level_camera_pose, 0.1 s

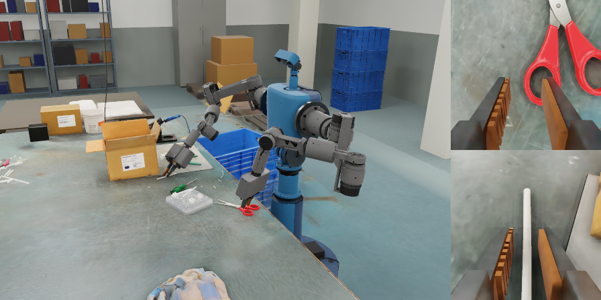R -281 794 1841, -56 68 -47, -65 -1 76, 16. L 80 759 1462, -23 95 22, 66 -1 75, 21. Camera 811, 0 34 94, 100 0 0
R430698710444568453435499576016 L520690615477595522566499575021

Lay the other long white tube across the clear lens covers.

R430698710445568453435499576011 L520690615477595522566499575020
